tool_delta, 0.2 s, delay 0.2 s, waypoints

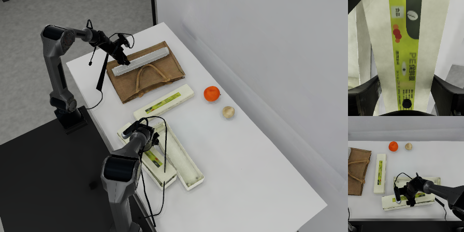R -132 1055 461, -10 99 13, -75 1 -66, 70. L -257 1030 963, 42 88 23, -48 0 87, 40. Camera 1157, 0 86 51, 100 0 0

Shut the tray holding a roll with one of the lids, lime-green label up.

R498502512500493501459 L499501500500500500499
